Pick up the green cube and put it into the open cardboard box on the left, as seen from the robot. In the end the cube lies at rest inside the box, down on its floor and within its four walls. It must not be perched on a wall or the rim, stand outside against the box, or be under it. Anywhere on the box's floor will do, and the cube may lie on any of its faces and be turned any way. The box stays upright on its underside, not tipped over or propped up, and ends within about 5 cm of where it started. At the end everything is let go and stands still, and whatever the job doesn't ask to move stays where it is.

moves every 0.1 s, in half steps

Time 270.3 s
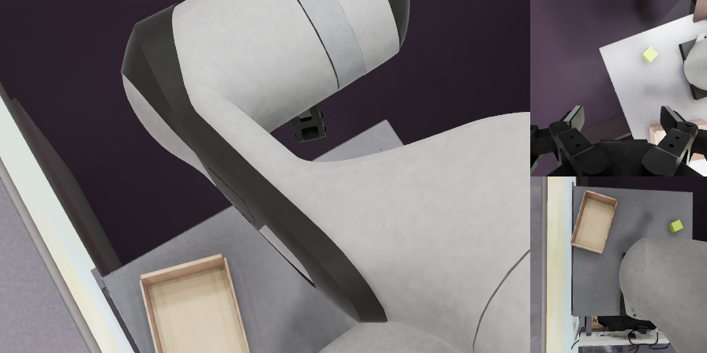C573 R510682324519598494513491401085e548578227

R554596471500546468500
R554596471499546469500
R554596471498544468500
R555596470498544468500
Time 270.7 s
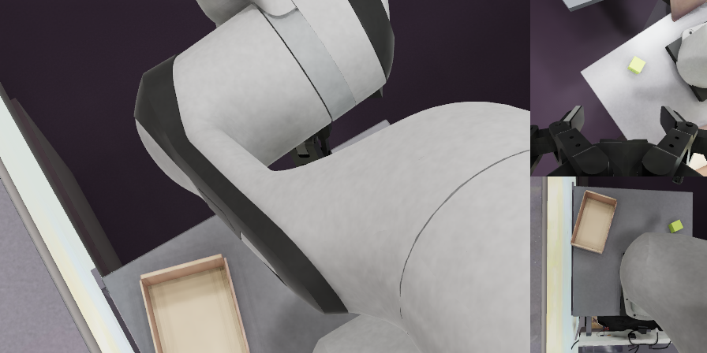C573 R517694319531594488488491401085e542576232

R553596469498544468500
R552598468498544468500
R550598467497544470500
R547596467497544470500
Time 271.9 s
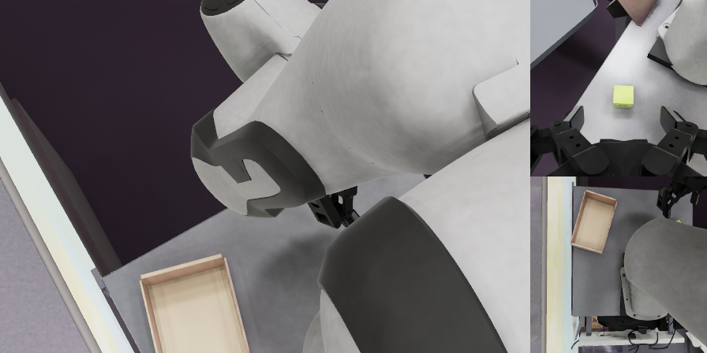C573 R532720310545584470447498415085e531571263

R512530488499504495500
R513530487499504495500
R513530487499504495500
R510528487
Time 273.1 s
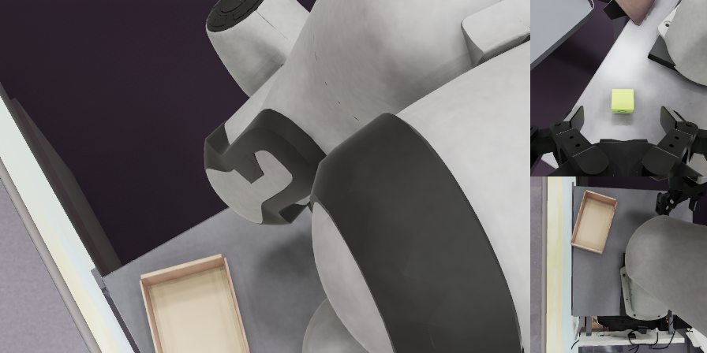C573 R534724308547582469445499416085e530571270

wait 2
R501498503
R501496503
R501496503
R501496503
R501496503
R501496503
R501496503
R501496503
R501496503
R501496503
R501496503
R501496503
hold
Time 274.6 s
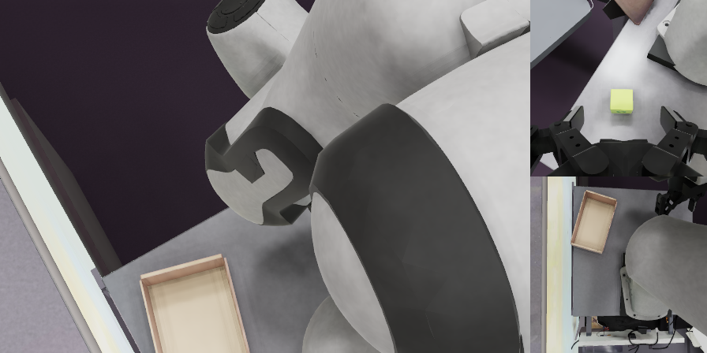C573 R534725308547582468445499417085e530571271

hold
hold
hold
hold
hold
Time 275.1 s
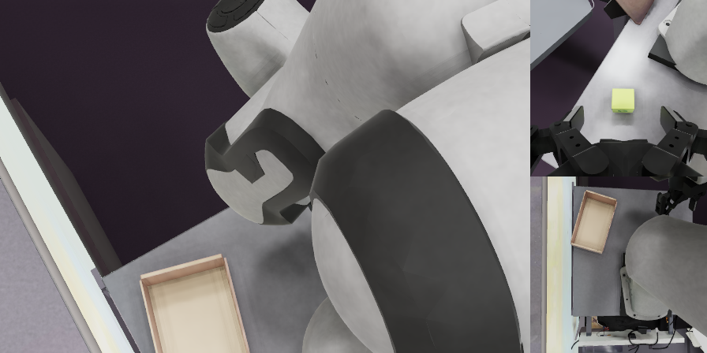C573 R534724308547583469445500417085e530571270

R507514492500502500475
R512524488500502500475
R515530486500504500478
R515538483499504502493
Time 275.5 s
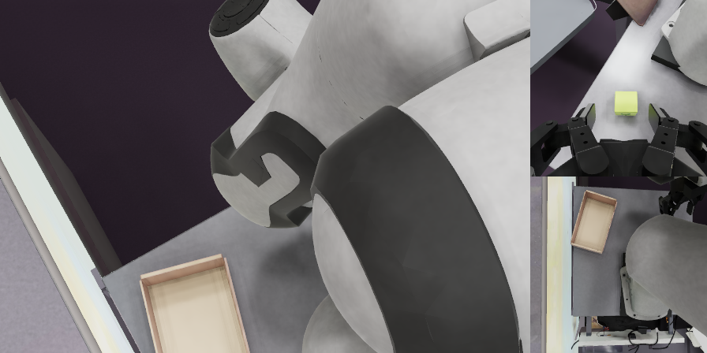C573 R536725308548582470445502416060e530571271

R511540481498506503500
R507542481495506504500
R504538481495506504500
R504538481496504502500
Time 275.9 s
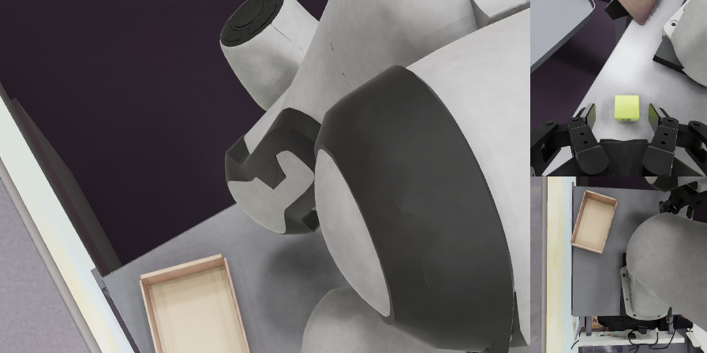C573 R538728307548582470445501417060e531572274

R503538483496504502500
R503536483498504503500
R500532484497504505500
R499526486497504505500
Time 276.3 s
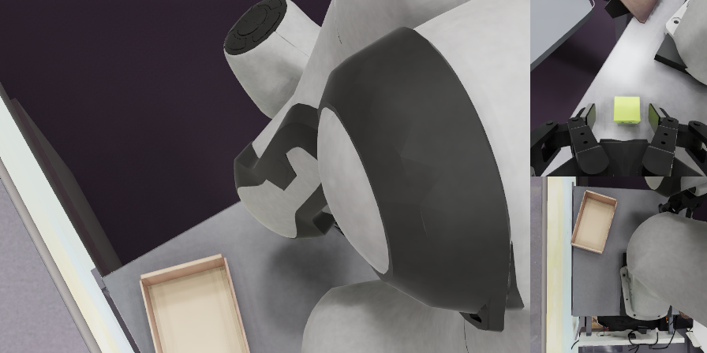C573 R539730307548582470445501417060e531572277

R499522486498504503500
R498520487
R498520487
R498520487498504503500
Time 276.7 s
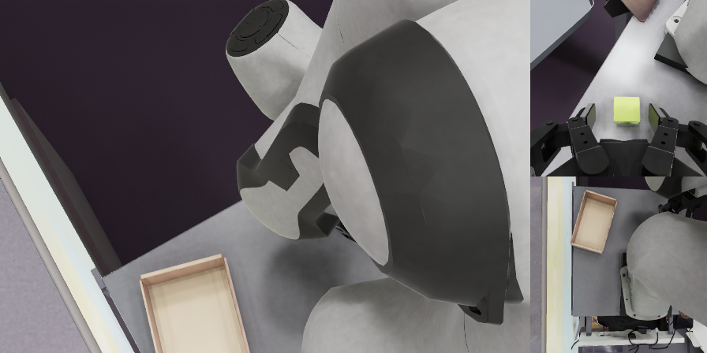C573 R539731306547583470445501417060e531573278

R498518487496504502500
R498514492
R498508496
R498502503
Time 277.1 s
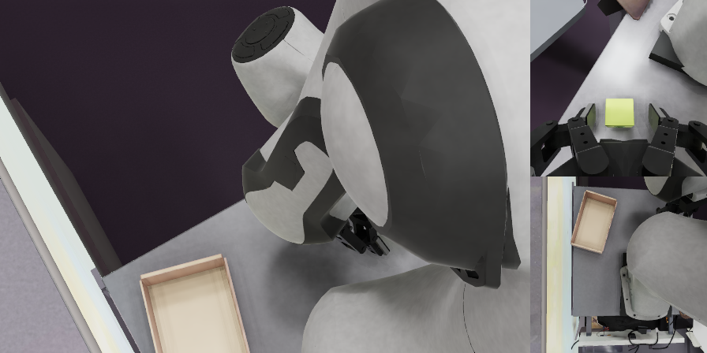C573 R539733304546583467443499418060e532573281

R498498508
R498496511
R499496509
R500496507
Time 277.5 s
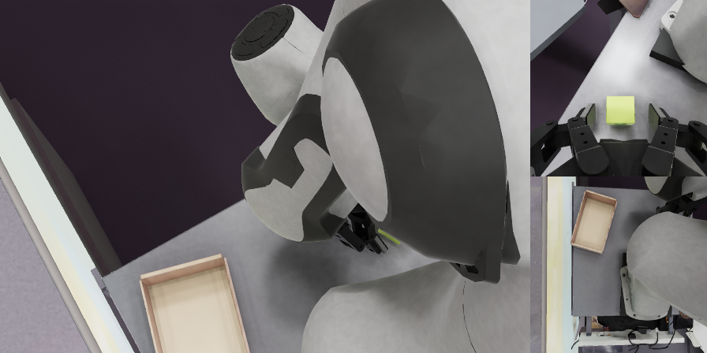C573 R538733305546583468443499418060e532573282

R502496504
R502496501
R503496499
R504496498
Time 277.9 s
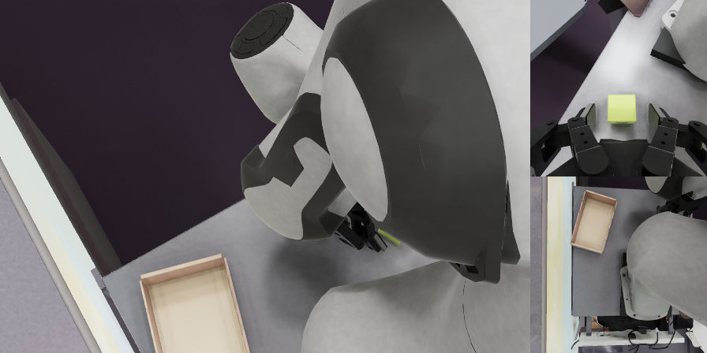C573 R538733305546583468443500418060e532573282

R503496499
hold
hold
hold
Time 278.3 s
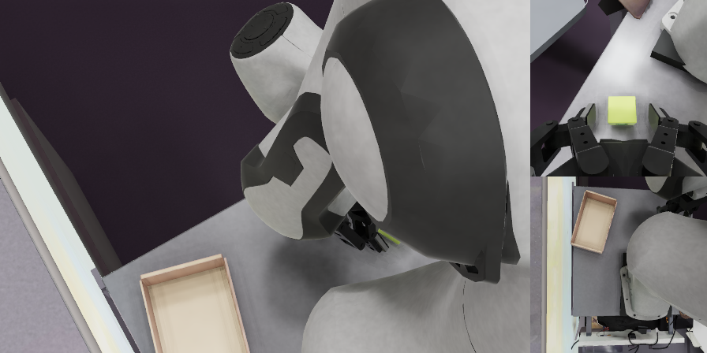C573 R538733305546583467443500418060e532573282

R500498500500500500460
R500498500500500500460
R500498500500500500460
R500498500500500500460
